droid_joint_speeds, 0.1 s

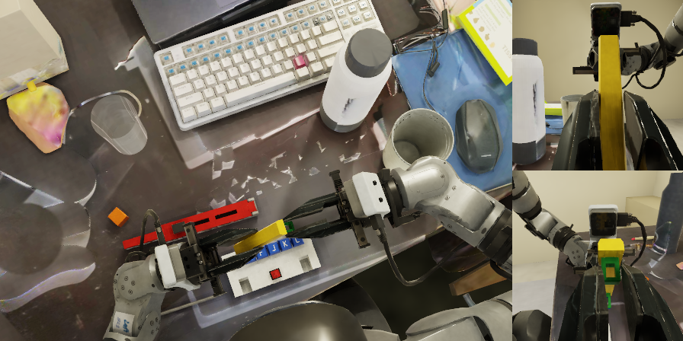R joints -11 -64 23 -24 58 -9 55, 180 -44 216, 1 100 -1, 100 -1 -2, 13. L joints -13 43 -39 -1 -56 -32 -61, 180 8 183, 1 -92 40, -100 0 2, 18. Camera 108 26 984, 19 -6 -98, -30 -95 0

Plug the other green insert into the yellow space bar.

[0.00, 0.00, 0.00, -0.02, 0.00, 0.00, -0.01, 0.67, 0.00, 0.00, 0.00, 0.00, 0.00, 0.02, 0.00, 0.96]
